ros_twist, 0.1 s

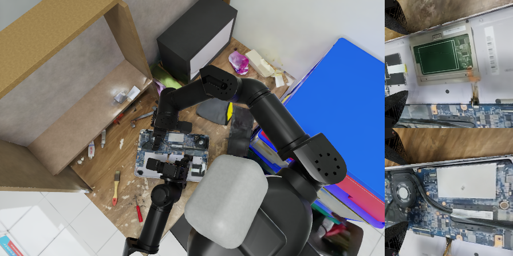R 472 4 6, 9 32 -94, -69 70 17, 92. L 243 -20 6, -10 -24 -96, 56 -81 15, 92. Camera 152 40 1092, 22 -19 -96, -66 -75 0

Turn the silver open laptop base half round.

right_twist: {linear: {x: 0.054, y: -0.059, z: -0.002}, angular: {x: -0.10, y: -0.07, z: -0.16}}
right_gripper: {position: 0.092}
left_twist: {linear: {x: -0.050, y: 0.075, z: -0.017}, angular: {x: 0.25, y: -0.10, z: -0.45}}
left_gripper: {position: 0.091}
